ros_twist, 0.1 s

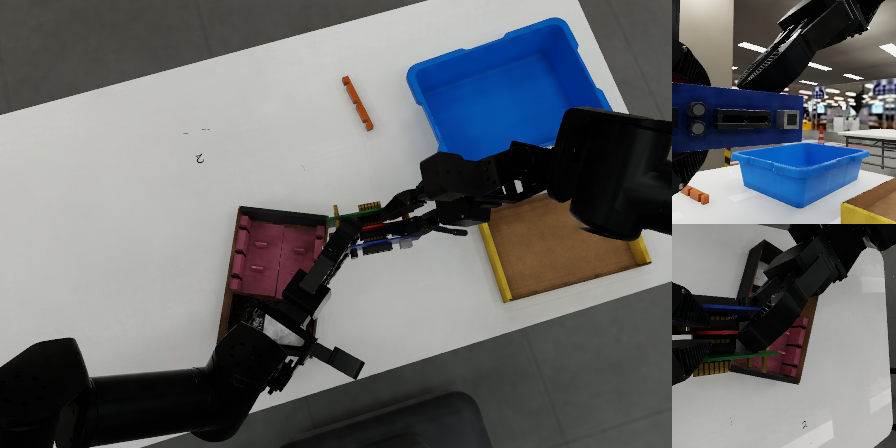R 383 -102 198, 8 67 -74, 99 -12 0, 10. L 396 -45 168, 63 -77 0, 0 0 -100, 45. Camera 209 37 1024, 23 -7 -97, -29 -96 0

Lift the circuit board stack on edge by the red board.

right_twist: {linear: {x: 0.000, y: 0.000, z: 0.000}, angular: {x: 0.00, y: 0.00, z: 0.00}}
right_gripper: {position: 0.008}
left_twist: {linear: {x: 0.000, y: 0.000, z: 0.000}, angular: {x: 0.00, y: 0.00, z: 0.00}}
left_gripper: {position: 0.032}
